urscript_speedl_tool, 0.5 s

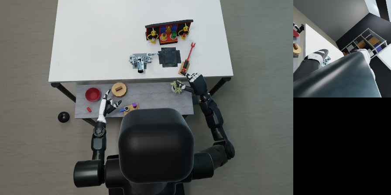R 171 946 411, -91 -8 40, 32 -76 57, 49, tips -28 48 208, -22 111 202, -28 70 135, -50 80 129, -71 91 124. L -181 1115 369, 63 -28 73, -66 30 69, 96, tips 2 16 209, -1 134 206, 19 64 148, 41 72 143, 64 83 142. Camera 1188, 0 95 30, 100 0 0

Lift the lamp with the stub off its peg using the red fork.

speedl(in_tool([-0.058, -0.020, 0.000, 0.42, -0.38, -0.45]), a=5) # right
rq_move(131) # right
set_thumb([0.000, 0.000, 0.000]) # right
set_index([0.000, 0.000, 0.000]) # right
set_middle([0.000, 0.000, 0.000]) # right
set_ring([0.000, 0.000, 0.000]) # right
set_little([0.000, 0.000, 0.000]) # right
speedl(in_tool([0.000, 0.000, 0.000, 0.00, 0.00, 0.00]), a=5) # left
rq_move(0) # left
set_thumb([0.000, 0.000, 0.000]) # left
set_index([0.000, 0.000, 0.000]) # left
set_middle([0.000, 0.000, 0.000]) # left
set_ring([0.000, 0.000, 0.000]) # left
set_little([0.000, 0.000, 0.000]) # left
